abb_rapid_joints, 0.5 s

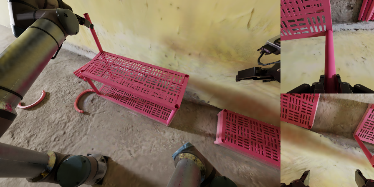R joints 44 -125 109 -95 -69 -41, 382 -370 423, 50 0 -87, 0 100 0, 87. L joints 91 -84 82 -129 -109 22, 676 367 476, 63 -32 -71, 46 89 0, 24. Camera 72 -11 763, 52 12 -84, 12 -99 -6
T_ROB_R: MoveAbsJ [44.3,-125.4,108.6,-94.7,-69.5,-40.8], vmax, fine, tool0;
T_ROB_R: g_MoveTo 87.4;
T_ROB_L: MoveAbsJ [91.5,-84.0,82.1,-129.1,-109.4,22.2], vmax, fine, tool0;
T_ROB_L: g_MoveTo 24.1;

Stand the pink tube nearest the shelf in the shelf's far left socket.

T_ROB_L: MoveAbsJ [91.5,-83.9,83.5,-130.5,-109.4,22.1], vmax, fine, tool0;
T_ROB_L: g_MoveTo 0.4;
